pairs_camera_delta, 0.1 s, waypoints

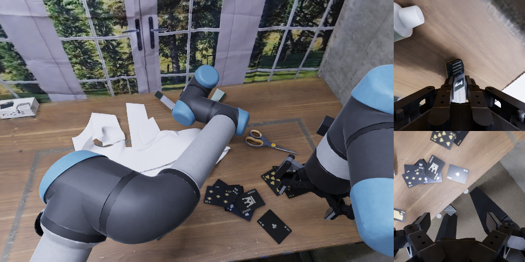R 215 141 492, -2 64 77, 82 45 -35, 85. L -68 -85 1019, -35 30 89, -68 57 -46, 16. Camera 775, 0 -63 -78

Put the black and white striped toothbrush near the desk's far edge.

R: position x=+0 y=+0 z=+0 | L: position x=-1 y=-5 z=-9 rotation rx=+0.0 ry=-0.1 rz=+0.2 grip=+32
